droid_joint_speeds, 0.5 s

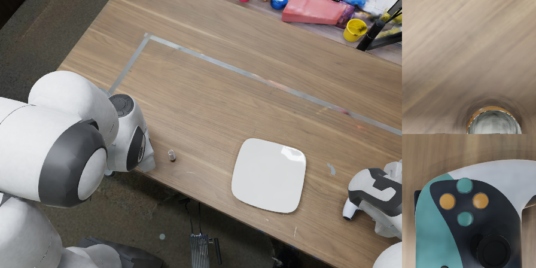R joints -15 26 -1 -132 1 157 112, 500 -400 50, -1 0 -100, -100 -10 1, 78. L joints 0 16 6 -158 -14 174 104, 368 310 34, 0 0 -100, -64 -77 0, 15. Camera 139 -5 1010, 33 15 -93, 42 -91 0

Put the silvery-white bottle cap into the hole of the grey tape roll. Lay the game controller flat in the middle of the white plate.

[0.00, 0.09, 0.00, 0.02, 0.01, 0.07, -0.01, 0.00, 0.09, 0.13, -0.09, 0.04, -0.04, 0.09, 0.03, 0.78]
